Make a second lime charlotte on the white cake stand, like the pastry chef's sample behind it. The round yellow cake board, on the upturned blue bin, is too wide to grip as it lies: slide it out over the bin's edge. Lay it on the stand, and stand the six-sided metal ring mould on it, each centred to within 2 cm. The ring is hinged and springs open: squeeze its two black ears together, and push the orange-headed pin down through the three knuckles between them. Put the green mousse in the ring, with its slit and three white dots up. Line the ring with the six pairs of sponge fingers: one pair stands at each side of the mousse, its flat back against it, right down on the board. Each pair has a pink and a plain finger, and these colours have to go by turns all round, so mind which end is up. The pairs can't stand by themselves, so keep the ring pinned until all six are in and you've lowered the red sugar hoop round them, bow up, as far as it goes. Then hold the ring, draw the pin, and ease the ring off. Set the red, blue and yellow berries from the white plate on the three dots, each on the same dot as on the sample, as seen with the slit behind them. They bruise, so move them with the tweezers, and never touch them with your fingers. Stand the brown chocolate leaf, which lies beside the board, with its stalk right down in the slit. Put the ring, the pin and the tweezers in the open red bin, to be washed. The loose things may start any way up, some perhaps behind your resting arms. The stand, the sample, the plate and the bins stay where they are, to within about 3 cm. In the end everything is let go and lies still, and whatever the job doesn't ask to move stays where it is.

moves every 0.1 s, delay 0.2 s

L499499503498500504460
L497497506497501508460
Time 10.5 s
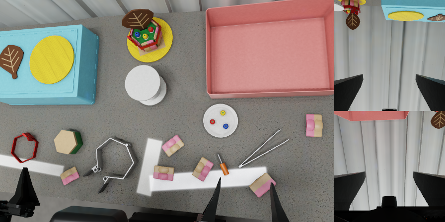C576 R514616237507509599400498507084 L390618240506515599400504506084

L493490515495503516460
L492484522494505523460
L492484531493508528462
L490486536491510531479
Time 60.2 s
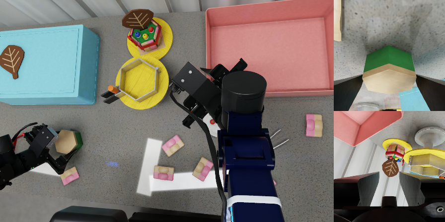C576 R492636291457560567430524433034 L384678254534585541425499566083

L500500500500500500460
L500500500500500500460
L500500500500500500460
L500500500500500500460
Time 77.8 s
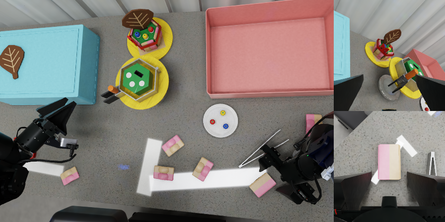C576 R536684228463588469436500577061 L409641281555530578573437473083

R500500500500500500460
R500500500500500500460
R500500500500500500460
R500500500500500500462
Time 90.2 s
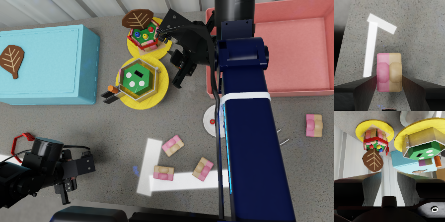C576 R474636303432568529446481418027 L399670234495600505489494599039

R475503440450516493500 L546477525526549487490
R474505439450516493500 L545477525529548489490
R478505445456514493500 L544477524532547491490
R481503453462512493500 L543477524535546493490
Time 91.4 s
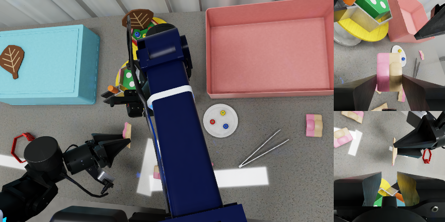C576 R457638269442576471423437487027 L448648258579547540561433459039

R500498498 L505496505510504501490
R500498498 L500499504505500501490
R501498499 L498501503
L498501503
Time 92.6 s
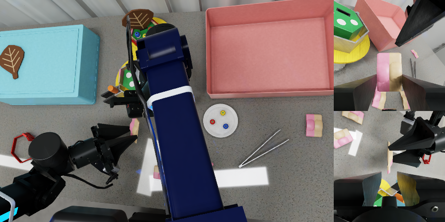C576 R457638268443576471423437487027 L451646260582541540557441443039

hold
R497504498
R495508495500500499500
R495507497
R495506499
R495506500
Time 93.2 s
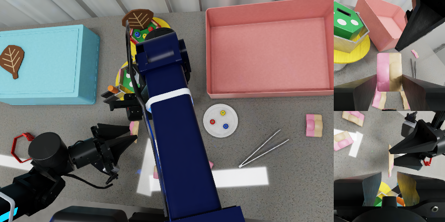C576 R456640266444577469423438486027 L451646260582541541557441443039

R495507500
R495506500
R495506499
R495506499
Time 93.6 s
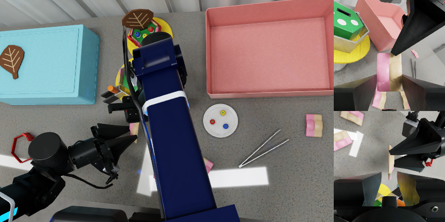C576 R455642266444577470423438486027 L451646260582541541557441443039

R496504500
R497502501
hold
hold
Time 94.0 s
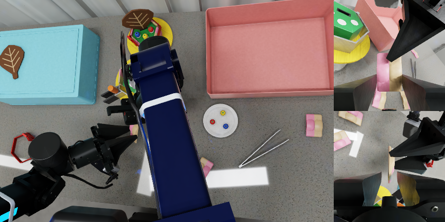C576 R453644265444577470423438486027 L451646260582541541557441443039

hold
R500500501500501500474
R500500501500500500474
R499500500500500500488
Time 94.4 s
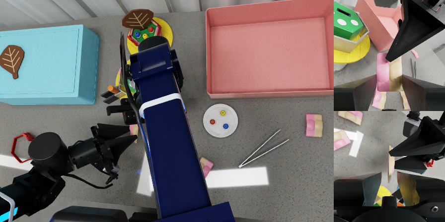C576 R453644265444577470422438487019 L451646260582541541557441443039

hold
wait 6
L500501500499500500522
L500500500500500500522
L500500500500500500518
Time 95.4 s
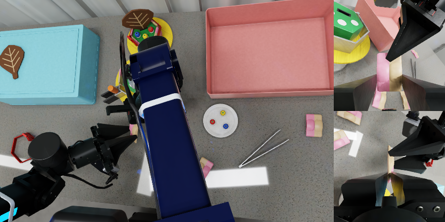C576 R453644265444577470423438487005 L451646260582541541557441443041

hold
hold
hold
hold
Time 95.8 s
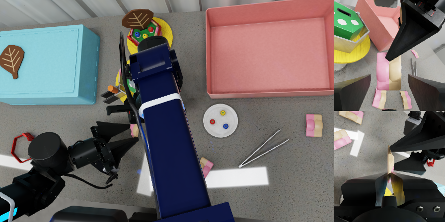C576 R453644266444578471422439486005 L451646260582541541557441444059

R501499500 L495498498
R503500501 L490495495
R499491513516492501496 L488500486487494499500
R496481524532485501496 L489507478474489497500
R490473534545479500496 L497518476461482496500
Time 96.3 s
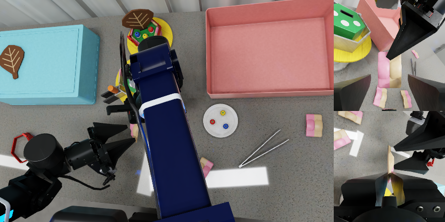C576 R453644266444578472423439483005 L448645258581542541559439447059

R485472537550478498496 L504525478455478495500
R484478539551479496496 L508528478453475495500
R483480542552480495496 L508527479453474495500
R487491535542486496496 L508528479452474495500
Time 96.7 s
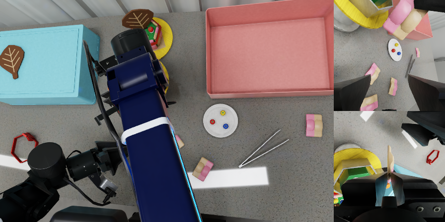C576 R448634277448585506434465434005 L449652249574557535562421498059

R491501527531491497496 L507528478452474495500
R496507517517496498496 L508527477452474495500
R498505511509498500496 L509526477452475495500
R499500508505500501496 L510526475452475494500
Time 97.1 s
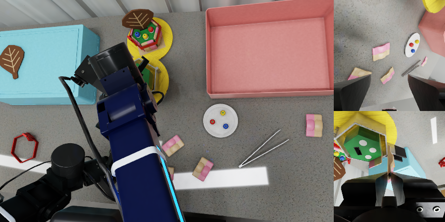C576 R445634285449581530444495418005 L452661243569569523551432553059

R500499506503500500496 L511525474452476493500
R500497505 L510523477458479494500
R500498504 L509520481464482495500
R500498504 L507515487477489496500
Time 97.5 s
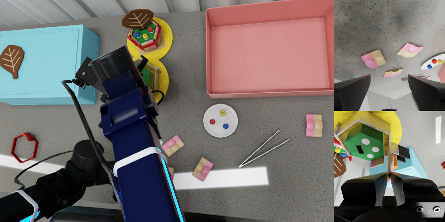C576 R444635286449579533445499417005 L455672234569572501521479595059

R500498504 L506510493487494497500
R500498504 L504504497495498498500
R500499503 L503500498
L502499497
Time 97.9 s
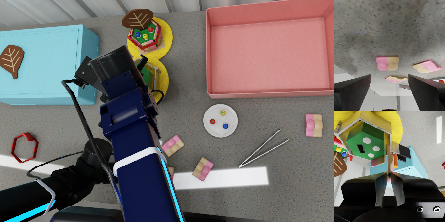C576 R444635287449579534445499417005 L457677231571570495509499600059

L502499497
L502499497
L502499497
L501500498
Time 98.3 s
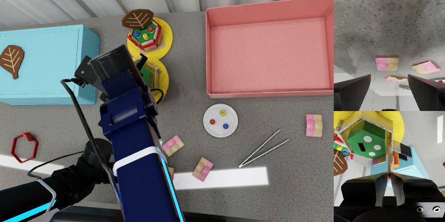C576 R444635287449579534444500417005 L457677231571570495509499600059

hold
hold
hold
hold
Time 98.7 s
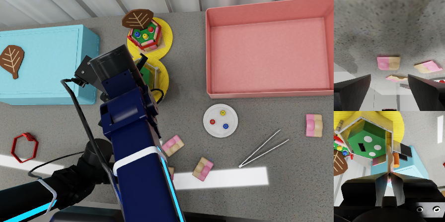C576 R444635287449579534444500417005 L457677231572570494509499600059

R501502500
R501504499
R501505499
R500505499
R500505500
R500506500
R500506499
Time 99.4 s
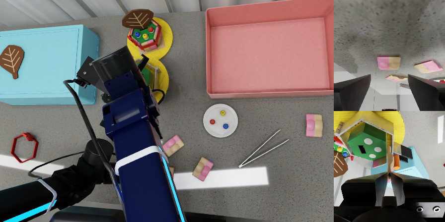C576 R444636287449579534444500417005 L457677231572570494509499600059

R500507499
R500508499
R500508499
R500509500
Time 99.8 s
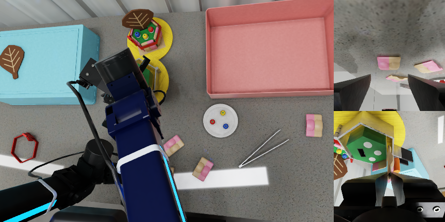C576 R445639287449579534444500417005 L457677231572570494509499600059

R500509501
R501510501
R501509501
R500506500
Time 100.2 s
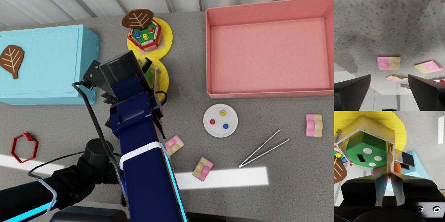C576 R445642287449579535444500417005 L457677231572570494509499600059

R499506500
R499507500
R500506499
R500505499
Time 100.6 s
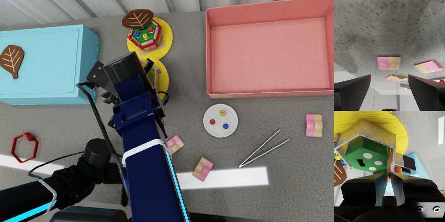C576 R445645288449579534444500417005 L457677231572570494509499600059

R499506500
R499506500
R500504499
hold
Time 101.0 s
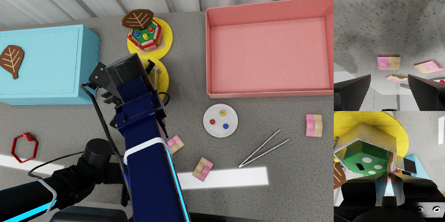C576 R445647288449579534444500417005 L457677231572570494509499600059

hold
hold
R500500499500499500514 L500504500
R500500499500499500509 L500509500
R500500499499500500505 L501511500
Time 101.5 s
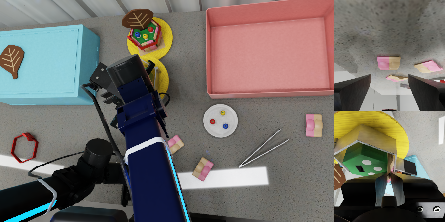C576 R445647288449579534444501417008 L457677231572570494509500600059

L501511501
R500495498 L501510501
R501490498 L501509501
R510480499500501500500 L501506501
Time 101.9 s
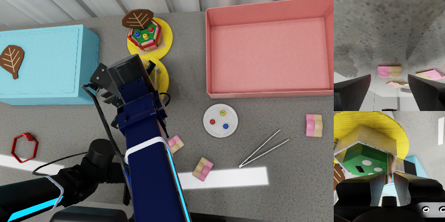C576 R445648288449579534445500417014 L457682231571570493509500600059

R517471501501503500500 L501503501
R538473509501508498500
R554480515500513497500
R567491519500516495500
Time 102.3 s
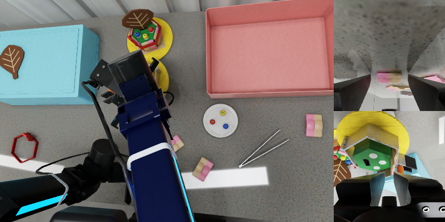C576 R450640288450579536442500418014 L457684231572570494509500600059

R568497519500517494500
R566505519500516495500
R566512518499516495500
R557516516499514495500
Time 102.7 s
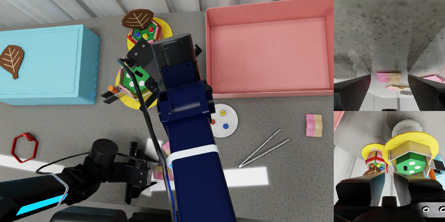C576 R474637295462581545427504432014 L457684231572569494509499600059

R547518514500512496500
R530513511501508497500
R519509508501505498500
R509505504
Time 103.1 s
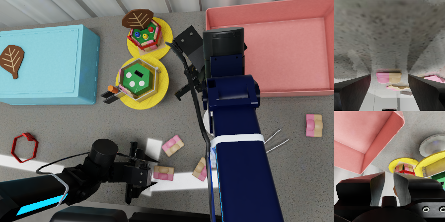C576 R496643301476583550416508446014 L457684231572569494509499600059

R504502502
hold
hold
hold
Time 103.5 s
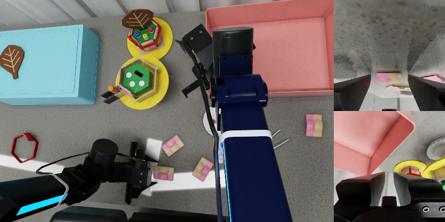C576 R498645302477583550415508448014 L457684231572569494509499600059

L500500500500500500460
L500501500500500500460
L500500500500500500460
L500500500500500500462
L499500500500500500462
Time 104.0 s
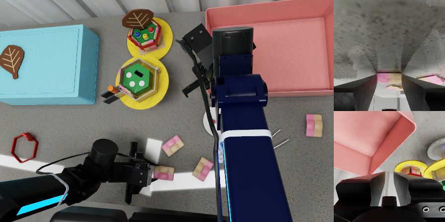C576 R499645302478583550415509448014 L457684231572569494509499600038

L499500500500500500462
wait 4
R510501492499502500540 L500493500
R521502485498504500540 L500486500
R541505472496509500532 L501470511504501503490
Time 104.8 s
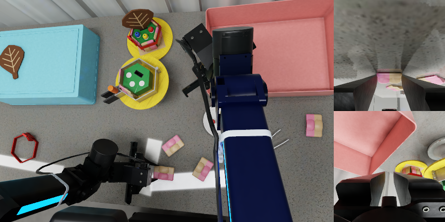C576 R499645301478584550415508448028 L457683231572569493509500600038

R555508464496512499512 L501458520507502505490
R561512461495513499500 L500454535513504511490
R560514462495513499500 L497456543516505517490
R559517463495513500500 L495457548520507522490
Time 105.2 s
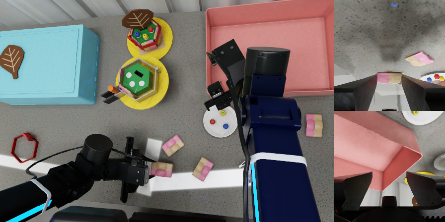C576 R519649289486587547408506462059 L458669238568573498513491599038

R558519463495513500500 L494456548521509525490
R557524466495513501500 L494456547522512528490
R556526468495514501500 L493456547522514530490
R554533471495515502500 L492460545523516534490
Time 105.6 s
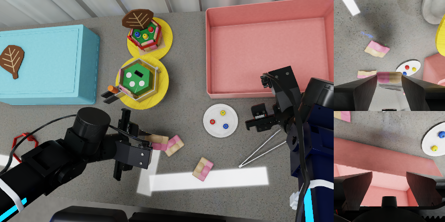C576 R543657274496591542402504481059 L458651259545588516529469591038

R553538472494515503500 L491465542522516537490
R540536481495512502500 L492470536521517540490
R528531489497509501500 L491472533520518541490
R514521497499505501500 L491480525518518543490
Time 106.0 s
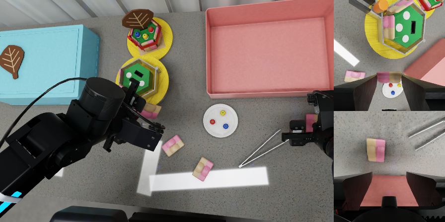C576 R564671263501594535400501502059 L458635277511592538561463570038

R507514498500503501500 L491484521517517544490
R503506499 L494498513513513537490
L495508508510510529490
L496510505506505516490
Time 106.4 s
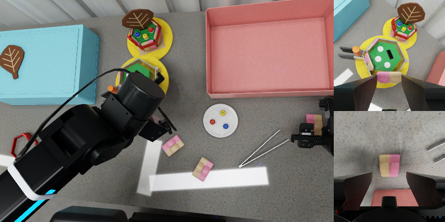C576 R567678263503594534400501506059 L457631284478579557587489548038

L498508504504502507490
L499502503503500503490
hold
L500498501
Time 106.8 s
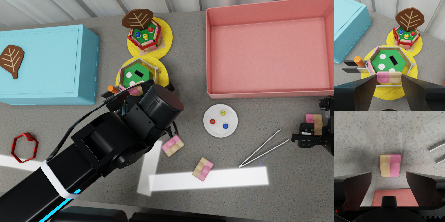C576 R568678263503594535400501506059 L456634285471573562590499543038

R498500499
hold
hold
hold
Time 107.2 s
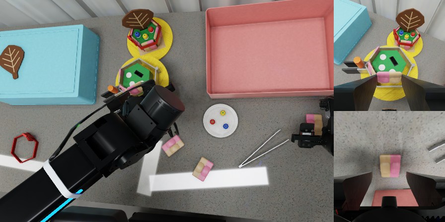C576 R567678263502594534400500506059 L456634285470572563590500543038

hold
hold
hold
L500502500
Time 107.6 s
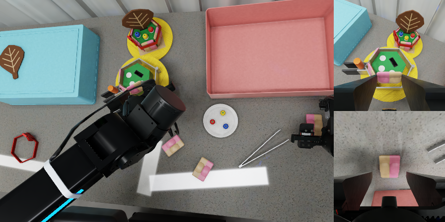C576 R567678263502594534400500506059 L456634286470571563590500544038

L500505500
L500506499
L500506500
L500505500
L500506500
L500507500
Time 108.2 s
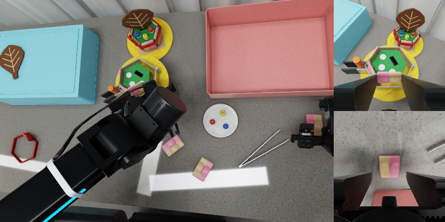C576 R567678263502594534400500506059 L456636285470571563590500543038

L500507501
L500508500
L500509500
L500510501
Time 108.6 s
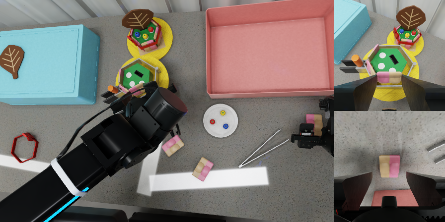C576 R567678263502594534400500506059 L456638285470571563590500543038

L500510502
L499510502
L499510502
L499507502
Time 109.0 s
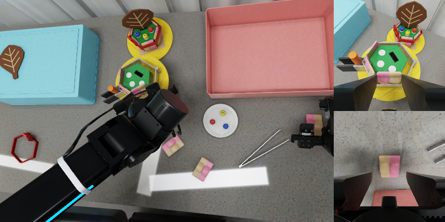C576 R567678263502594534400500506059 L456641285470571563590500544038

L499507502
L499507501
L498507501
L499507501
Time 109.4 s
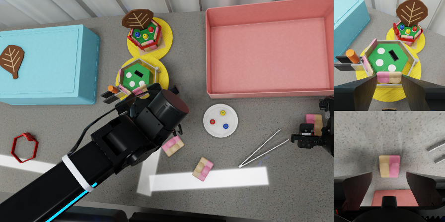C576 R567678263502594534400500506059 L456644286470571563590500544038

L499508501
L499507500
L499504500
L499502501
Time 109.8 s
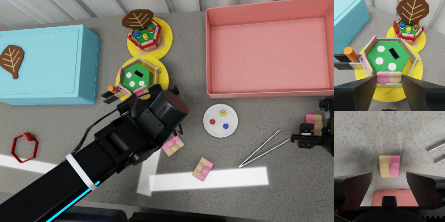C576 R567678263502594534400500506059 L456646286469571563590500544038

hold
L499502500
hold
hold
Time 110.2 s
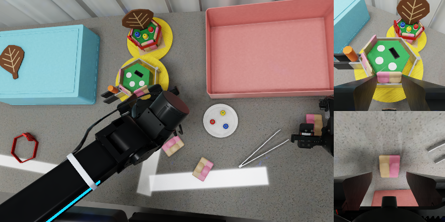C576 R567678263502594534400500506059 L456646286470571563590500544038

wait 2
R500505500 L500500500499500499514
R500509500 L500500500499500499506
R500513501
R500515500
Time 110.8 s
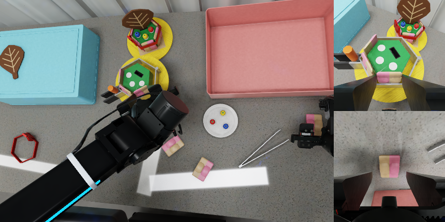C576 R567679263502594535400500506059 L455647286470572563590500544046

R501513501 L502494498
R501511501 L502489497
R501508501 L491479494500497500500
R501506501 L479470493501493500500
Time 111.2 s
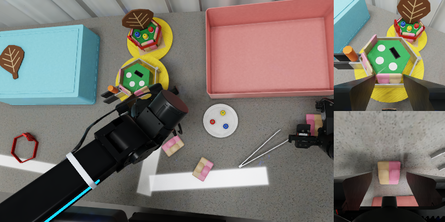C576 R567683263502594534400500506059 L456646286470572562590500543044

R501504500 L455472498501488500500
R501503500 L434480503501483501500
R501503500 L423487509500481501500
R501503500 L424489511501481501500
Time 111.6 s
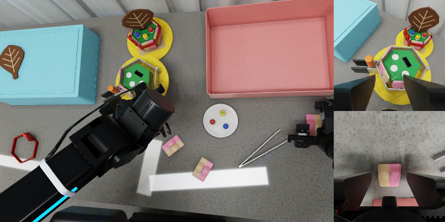C576 R567684263502594534400500506059 L442637285462572558584500555044

R501502500 L427493513501482500500
L428496514501483501500
L429499516501484501500
L429501518501484501500
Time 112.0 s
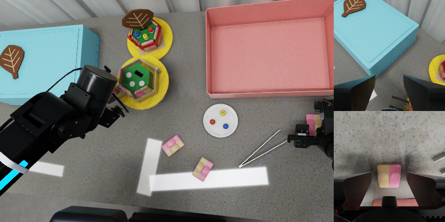C576 R567685263502594534400500506059 L416635289450572548570501571044

L431504521502485500500
L432508523501485500500
L443509521500488500500
L453509518500490500500
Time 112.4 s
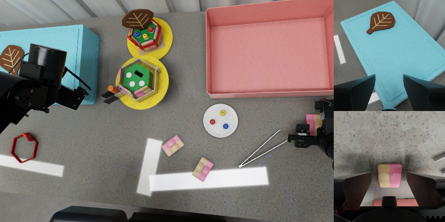C576 R567685263502594535400500506059 L388636296440571536553501585044

L470508513500494500500
L480506509500496500500
L492503505
L498501502
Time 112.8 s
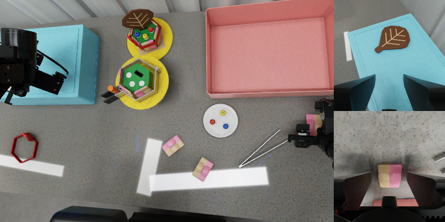C576 R567685263502594535400500506059 L370640303435571528541500591044

hold
hold
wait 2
R499500500499500500460
R499500500499500500460
